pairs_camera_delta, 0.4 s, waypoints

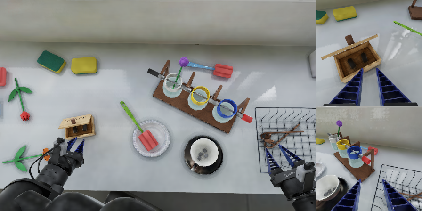R 376 142 776, -28 -77 57, 95 -29 8, 45. L -308 136 934, 24 -62 75, 96 28 -8, 29. Camera 1002, 0 -27 -96

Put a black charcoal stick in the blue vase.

R: position x=+0 y=+0 z=+0 rotation rx=+0.1 ry=+0.0 rz=-0.1 grip=+1 | L: position x=+1 y=-37 z=+43 rotation rx=-11.9 ry=-7.1 rz=-18.0 grip=-1
